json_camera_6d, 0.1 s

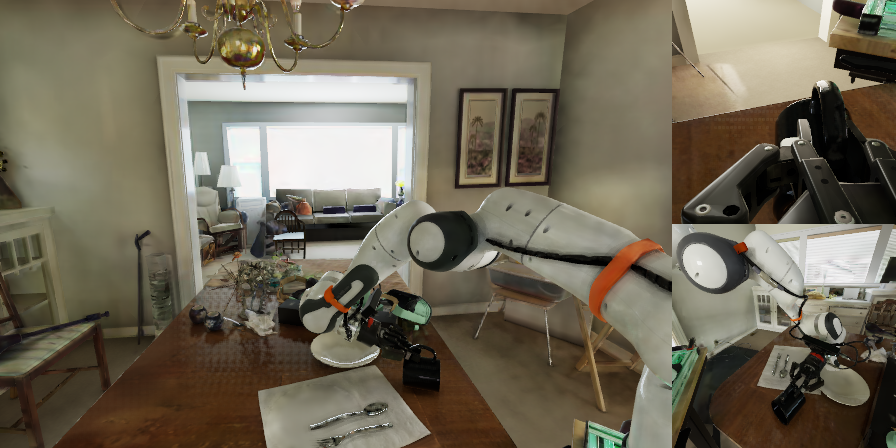R 218 354 887, 91 37 -20, -28 17 -94, 29. Camera 605, 0 -98 -18
{"arm": {"position": [0.218, 0.354, 0.887], "rotation": [0.316, -0.913, -0.260, -0.279, 0.172, -0.945], "gripper": 0.029}}

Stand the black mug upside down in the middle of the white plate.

{"arm": {"position": [0.216, 0.354, 0.885], "rotation": [0.323, -0.910, -0.259, -0.281, 0.169, -0.945], "gripper": 0.029}}
